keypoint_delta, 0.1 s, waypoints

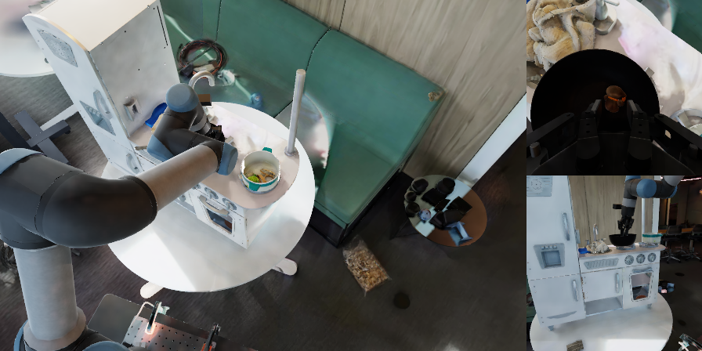R -183 984 739, 6 96 27, 100 -7 0, 35. Camera 1535, 0 85 52, 100 0 0

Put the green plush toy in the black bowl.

R499486499473501502531496502
